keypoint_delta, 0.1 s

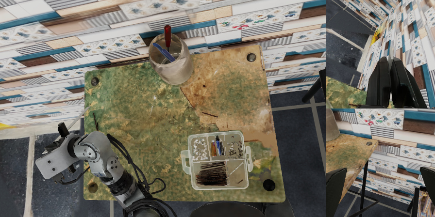R 267 677 101, -41 28 87, 91 6 42, 82. L -462 607 72, -95 31 3, -18 -60 78, 2. Camera 870, -25 94 25, 97 25 0

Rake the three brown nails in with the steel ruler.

R500500500 L506501509500501491499495498
